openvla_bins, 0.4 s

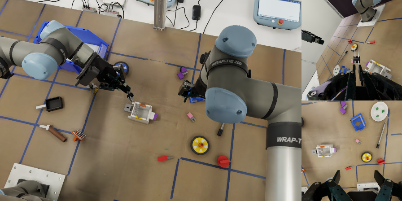R 161 11 676, -5 43 90, 96 27 -8, 87. L -93 -43 742, 71 56 42, -70 52 49, 11. Camera 972, 0 -31 -95

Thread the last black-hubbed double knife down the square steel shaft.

128 128 128 128 128 128 254 128 128 128 128 128 129 0
